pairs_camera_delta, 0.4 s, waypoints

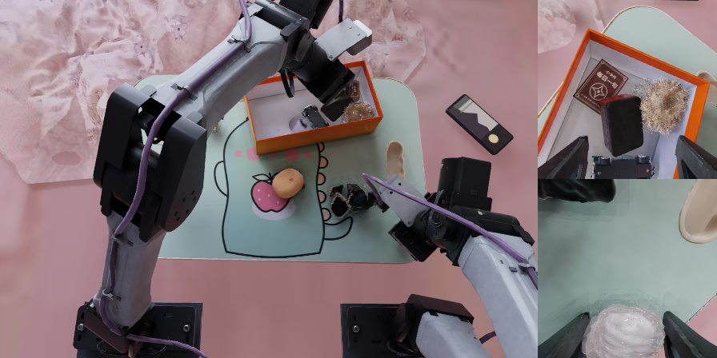R 261 85 702, 1 7 100, 71 -70 5, 47. L 122 -175 692, 57 13 81, 51 72 -47, 56. Camera 714, 0 -30 -95

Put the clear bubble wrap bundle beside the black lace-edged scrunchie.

R: position x=-6 y=-3 z=-1 rotation rx=+0.5 ry=-1.8 rz=+0.0 grip=-3 | L: position x=+3 y=+1 z=+0 rotation rx=-0.1 ry=+0.5 rz=+0.1 grip=+1
